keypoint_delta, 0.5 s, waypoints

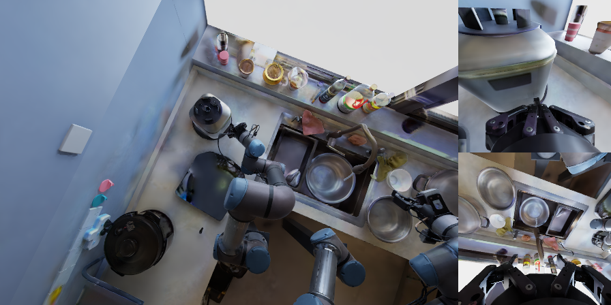R 661 844 -56, 4 88 48, -99 -2 13, 87. L 9 1269 312, -40 73 56, 81 0 58, 0. Camera 1358, -1 99 12, 100 1 0

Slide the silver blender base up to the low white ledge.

R500500500504500499496500501 L489465530490498498485498490
